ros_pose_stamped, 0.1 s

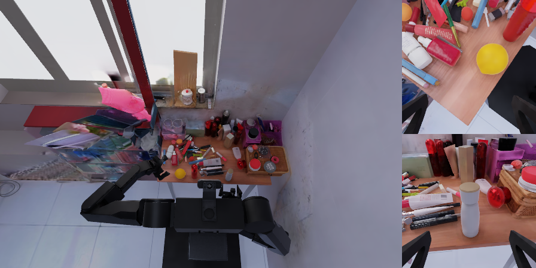R 243 -157 111, 97 -7 -24, -8 -100 -1, 89. L 340 263 135, 33 -47 -82, -82 -58 0, 98. Camera -155 45 1352, 53 -1 -85, 2 -100 2
right_pose: {position: {x: 0.2426, y: -0.1568, z: 0.1108}, orientation: {x: 0.786, y: -0.034, z: 0.618, w: 0.019}}
right_gripper: {position: 0.0894}
left_pose: {position: {x: 0.3402, y: 0.2626, z: 0.1352}, orientation: {x: 0.847, y: -0.438, z: 0.267, w: 0.141}}
left_gripper: {position: 0.0981}

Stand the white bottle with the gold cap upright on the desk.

finished: true
